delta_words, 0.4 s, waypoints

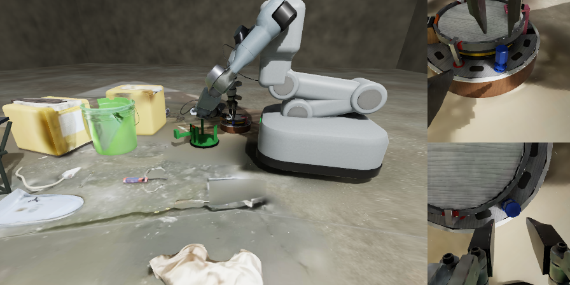R 141 465 1559, 10 99 9, 60 1 -80, 31. L 103 459 1490, 57 42 71, 78 0 -63, 100. Camera 603, 0 40 92, 100 0 0

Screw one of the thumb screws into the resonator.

R right 1 down 3 near 4 ccw 22 tipright 1 open 1 L tipaway 0 open 1
